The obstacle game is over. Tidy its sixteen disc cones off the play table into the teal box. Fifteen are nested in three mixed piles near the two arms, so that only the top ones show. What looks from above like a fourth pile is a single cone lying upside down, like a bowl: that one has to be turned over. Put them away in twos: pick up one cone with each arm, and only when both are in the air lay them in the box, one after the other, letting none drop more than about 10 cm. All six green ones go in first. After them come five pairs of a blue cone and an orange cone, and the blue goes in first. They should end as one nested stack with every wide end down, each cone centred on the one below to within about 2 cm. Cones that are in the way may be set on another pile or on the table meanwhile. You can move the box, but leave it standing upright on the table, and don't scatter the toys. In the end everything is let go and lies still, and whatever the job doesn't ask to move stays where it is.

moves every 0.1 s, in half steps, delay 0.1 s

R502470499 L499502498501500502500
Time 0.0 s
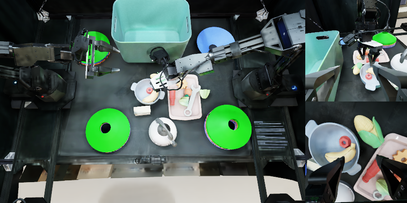C572 R510696325475596515587515548063 L469655339596529502501490600063

R503442498 L498504494500502504500
R498410497 L497504492502504506500
R492420498500500507500 L500500493
R499430491500488507500 L500498488506504506500
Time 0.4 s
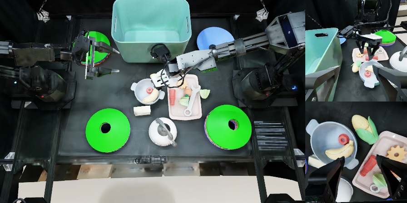C572 R512689325478596515587512548063 L468656339595532502501491600063

R509432485502474506500 L499498484504506510500
R518434479502464506500 L500498478506508513500
R524442475502458506500 L499498479511512514500
R535458473502456503500 L500496478513512513500
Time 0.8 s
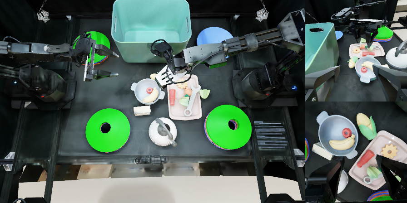C572 R516680323475596513577512562063 L467658336592538499504494600063

R523472481502474503500 L500496481515512512500
R527472478502474503500 L499498479516512514500
R538474474502464503500 L497498476515512516500
R550470466502458503500 L497498473515514516500
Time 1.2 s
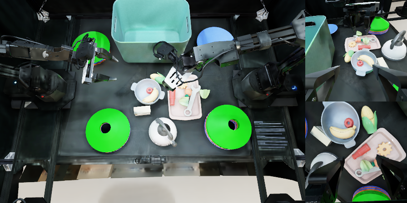C572 R522676321473596509562511577063 L466661332588548495509493599063

R553476464501458502495 L498498471515514516500
R553480464503456501495 L497500469512514519500
R553486464503456501489 L496500464512514519491
R553488464504456502491 L497502462510514520491
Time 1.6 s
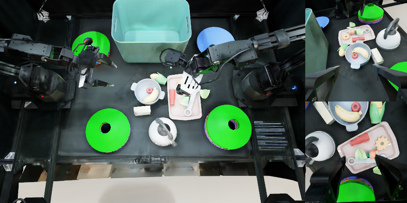C572 R532673316471596503538509592057 L464663327580560492518489598062

R555492463503456501488 L498502459508514521487
R556492462501456502492 L495504456507514522491
R560494460501458502488 L494502454507512522487
R562498460503458501491 L494502449507512522491
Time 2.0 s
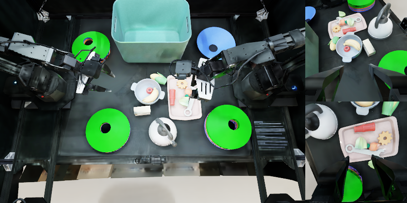C572 R542672312471596497511506599042 L462666320568572490527488596045

R564498459503456501488 L495504447506514525487
R564500459503456501492 L493504448506514525491
R564500459502456499488 L493504445506514525486
R566502458503456498491 L492506443504514526490
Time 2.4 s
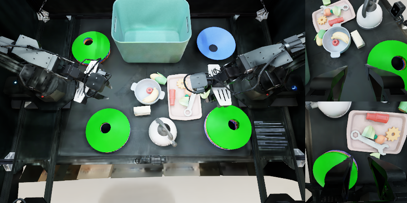C572 R553671306472596492483504598027 L459670311554583488536490593029

R564504459503456498487 L492508443504514526485
R561506459503456501491 L492510443504514526490
R559510463503456501491 L491514442503514524490
R559514463503456498495 L492518439503514524494
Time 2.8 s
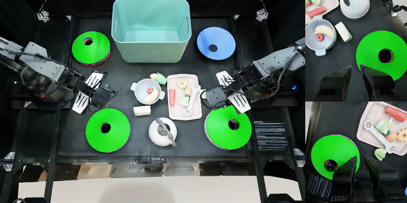C572 R564672301474596487456501590012 L457674302536592488546494589011

R562520460503458498491 L490526440502512522490
R564526459503462498494 L491528442503510519494
R551522468503472498500 L496520453501508513500
R539524473502478499500 L500516462500506507500
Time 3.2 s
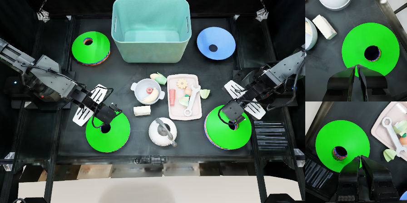C572 R574675295479596483435499576000 L454680292520597489552499585000

R534526479502484499500 L501516468498504504500
R529524479502486499500 L502514470498502504500
R524522482502488499500 L503510472
R519518485500492500500 L504506476497502499500
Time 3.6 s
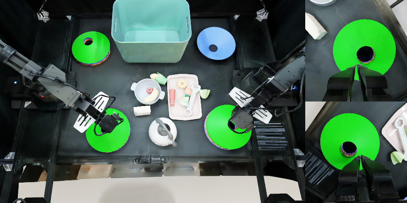C572 R580678292481596482427498568000 L452685288514598490554501584000

R517516489501494497500 L506502480
R514514489 L509500480496502498500
R512514490501496497500 L507500481
R513514487500494500500 L507498481497500499500
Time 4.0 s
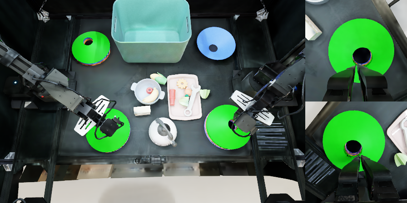C572 R582681291482596481424498565000 L452687286512599490555502583000

R514514489 L507498481
R511512491 L508496486
R506506494 L507494489
R501504497 L510490489
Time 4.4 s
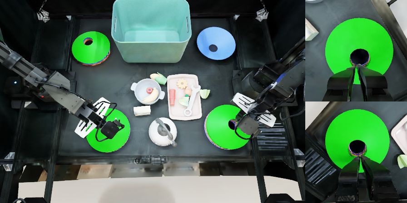C572 R584682290482596480422498563000 L452689285511599490555502583000

R501504497 L508490490
R501504497 L508490490
R501504497 L508490490
R501504497 L507490493
R501504497 L506492494
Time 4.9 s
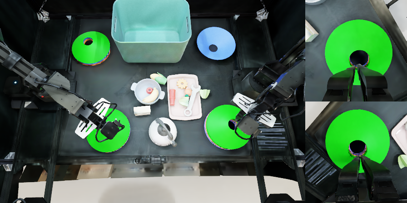C572 R584682290482596480423498563000 L452688284512599489555502583000

L502494496
L501496497
hold
hold
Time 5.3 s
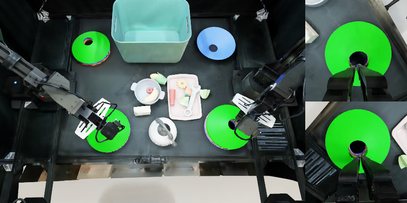C572 R584683290482596481423498563000 L453688284512599489555503583000

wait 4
R498514494503498498500 L502512496501502502500
R496528486506496494500 L504524491
R496540486507496493500 L504534491502504503500
R495542489509498492500 L503538493503504505500
R495534492507498496500 L504534495
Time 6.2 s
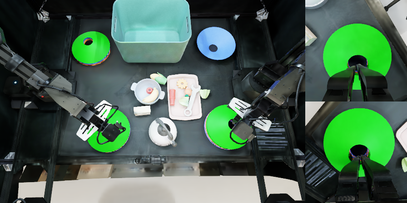C572 R583688288486598485422499563000 L454690282513599488556503583000

R495526492505498497500 L502528496
R494514494 L503520498
R494508494 L501516497
R497500495498498501540 L499512498501502502540
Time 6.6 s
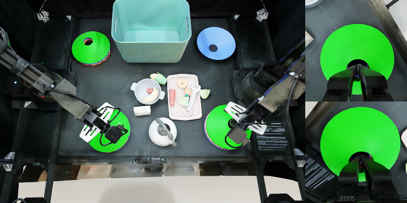C572 R583693287489599488422499562000 L455694281512599489556503583000

R497498495498500501540 L498510501501502502540
R496496498498500501540 L498508501501502502534
R496496498498498501539 L498510501501502502529
R496496498499498503538 L497510502503502501528
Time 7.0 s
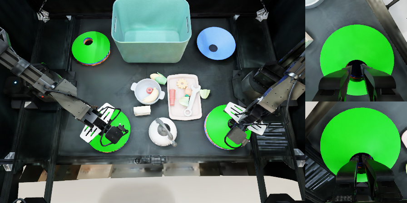C572 R583693287489599488422499562006 L455694281512599489556503583016

R496496498498500501538 L498508501503502501528
R498494497498500501538 L497506502501500502528
R495490496497500502538 L497502502501500502528
R497488495498500504538 L497500502500500500528
R495486496496500505538 L497496502500500500528
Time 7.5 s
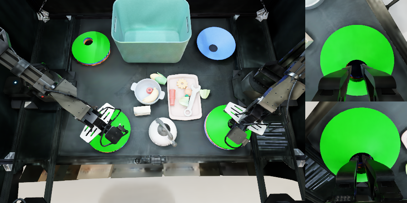C572 R583693287488598487422499562006 L455694281512599489556502583016

R495486496495500503538 L497494502500500500527
R497488495497500502538 L497492502500500500527
R498490497497500502538 L497492502499500498527
R496490498497500502538 L498490501499500498527
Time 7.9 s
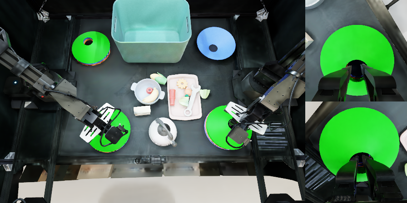C572 R583692286487598486421499562007 L455694281512599489556502583016

R496488498497500502538 L498488501499500498527
R496488498498500504538 L498490501499500498527
R497488499498500504538 L498488501499500498527
R497490499498500501537 L498488501499500498527
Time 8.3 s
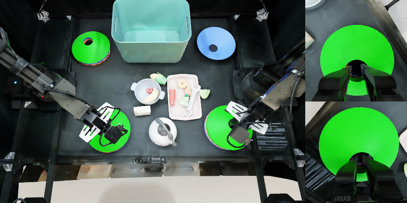C572 R582690286486598484421499562007 L455693281513599489556502583016

R497490499498500501537 L500488500499500498527
R498488501498500501537 L500486500498500497527
R496474498497500502537 L500476500499500498527
R496466498498500501537 L500464500499500498527
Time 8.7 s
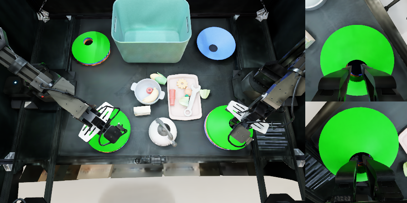C572 R583689286486598484421499562007 L455692281513598488556502583016

R492430503498502501537 L500430504499500498527
R490398506498502501537 L503398508499500498527
R483394518500516500537 L510386527499488498527
R477406527502530499537 L517388549500474500527
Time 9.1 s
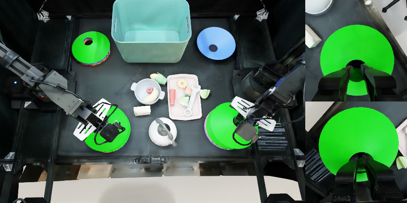C572 R582677287486598484422499562007 L454680282513598488557502582016

R470418535502540499537 L523392566501464502527
R466422543502542499537 L527396576502462503527
R465422546502542496537 L525398577501462502527
R464422549502542496537 L525400577501462502527
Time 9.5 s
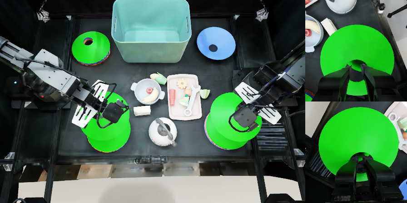C572 R579664293484598488438499578007 L458662292513599492540503592016

R464424549503542498537 L525400577501462502527
R464424549503544498537 L523400578502462503527
R471440537503534498537 L515436554501474502527
R479458527502524499537 L508472528501486502527
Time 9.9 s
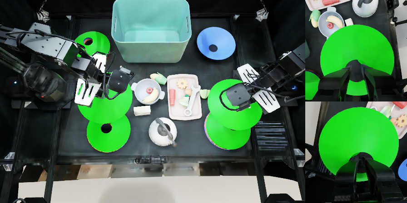C572 R574651300484599494459499591007 L461645305513599495520503598016

R487472517502516499537 L504494510501496502527
R488476515500512500537 L502498506501496502527
R489478512500512500537 L503500505500498500527
R489480512500512500537 L502500506500498500527
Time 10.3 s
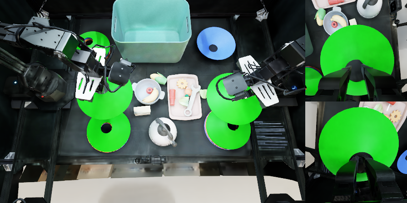C572 R572646302485599496467499595007 L461643306513599495517503599016

R491484513502510499537 L503500505500498500527
R491482513502510499537 L502500503500498500527
R492486510500508500537 L501500502500498500527
R493490507500506500537 L499500503500500500527
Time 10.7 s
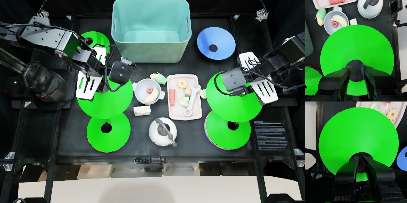C572 R571644304485599497472499596007 L461643307513599495516503599016

R495494503500504500537 L501500502500500500527
R497494502500504500537 L500500500500500500527
R497496502500502500537 L500500500500500500527
R497496502501502502537 L500500500500500500527
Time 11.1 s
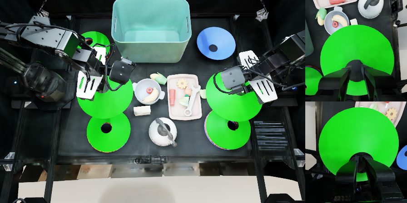C572 R571643304485599497473499596007 L462643307513599495516503599016

R499496503500502500537 L499500498500500500527
R498496501500502500537 L499500498500500500527
R498498501500500500537 L500500500500500500527
R500500500500500500537 L500500500500500500527
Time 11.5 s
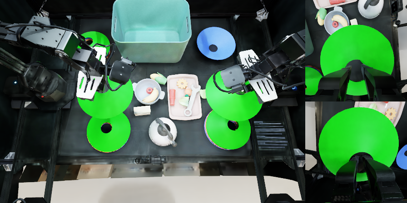C572 R570643304485599497474499597007 L462643307513599495516503599016

R500500500500500500537 L500500500500500500527
R494500509500502500537 L508500528500494500527
R489500516500504500537 L519500556500486500527
R483500522500506500537 L525500577500482500527
R483500522500506500537 L527500580500480500527
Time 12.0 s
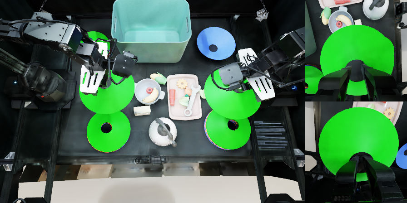C572 R569643306485599498476499597007 L463643313513599496511502599016

R483500522500506500537 L526500578500482500527
R485500521500504500537 L525500577500482500527
R484500520498504501537 L524500579500482500527
R484498520498506501537 L524500579500484500527
